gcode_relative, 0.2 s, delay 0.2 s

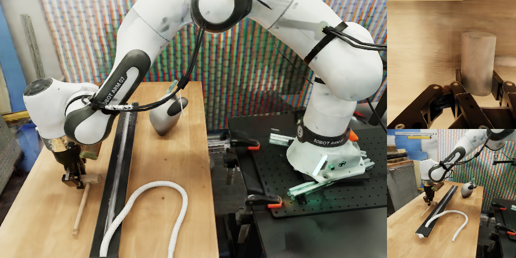R 706 7 23, -3 -1 -100, -2 100 -1, 34. Camera 383 576 707, -3 -76 -65, -100 4 0

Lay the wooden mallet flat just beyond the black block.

G91 G1 X0.1 Y0.0 Z0.4 A-0.2 B0.2 C-0.1 S0.0
